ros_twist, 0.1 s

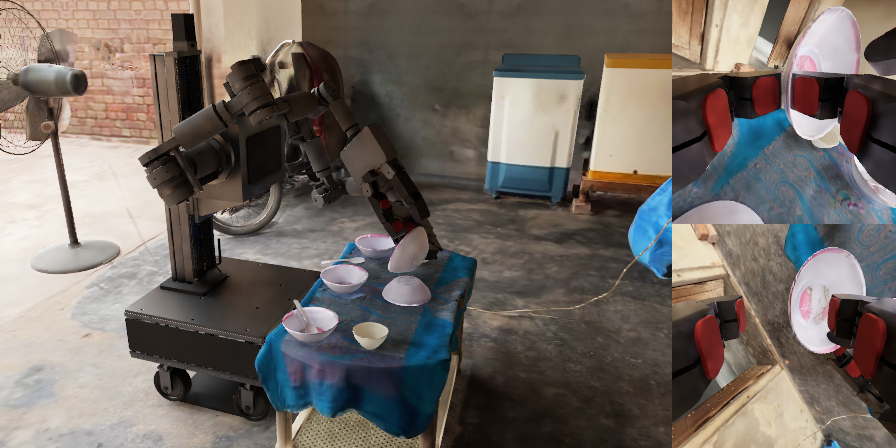R 604 -144 310, 60 -21 -77, -63 47 -62, 106. L 633 -77 197, 46 -88 -12, -80 -47 37, 2. Camera 941 -1677 878, -32 88 -34, 94 34 0

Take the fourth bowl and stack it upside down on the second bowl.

right_twist: {linear: {x: 0.016, y: -0.010, z: 0.005}, angular: {x: 0.00, y: 0.00, z: 0.00}}
right_gripper: {position: 0.106}
left_twist: {linear: {x: 0.000, y: 0.000, z: 0.000}, angular: {x: 0.00, y: 0.00, z: 0.00}}
left_gripper: {position: 0.000}
